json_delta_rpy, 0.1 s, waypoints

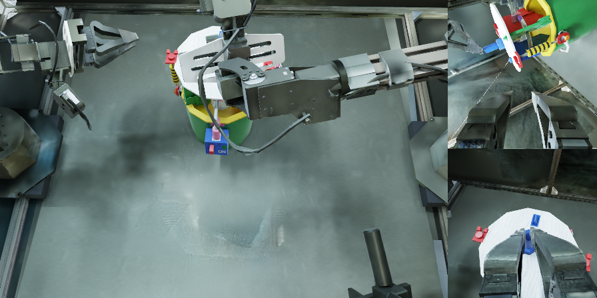R 90 27 294, 84 23 -49, 26 -96 0, 5. L 119 185 250, 34 -90 -27, 25 36 -90, 26. Camera -374 3 836, 44 2 -90, 3 -100 -1

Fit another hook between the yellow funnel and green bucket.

{"right": {"position": {"x": 0.0, "y": -1.0, "z": -4.1}, "rotation": {"roll": -0.6, "pitch": 1.0, "yaw": 0.1}, "grip": 0.05}, "left": {"position": {"x": -3.5, "y": 1.0, "z": 10.6}, "rotation": {"roll": -0.7, "pitch": 17.4, "yaw": 7.3}, "grip": 0.42}}
